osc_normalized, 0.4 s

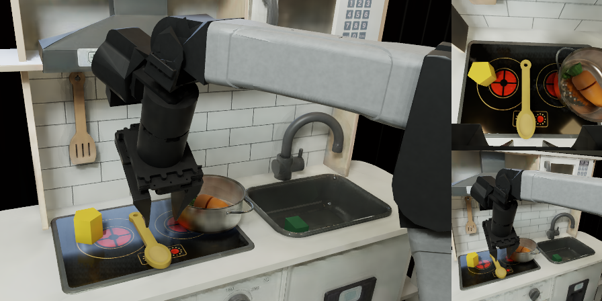R 358 198 79, 51 -3 -86, 1 -100 3, 37. Camera -120 346 378, 83 -41 -38, -43 -90 5

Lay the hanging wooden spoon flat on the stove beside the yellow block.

[0.004, 0.000, -0.004, 0.009, 0.008, 0.002, -0.01]
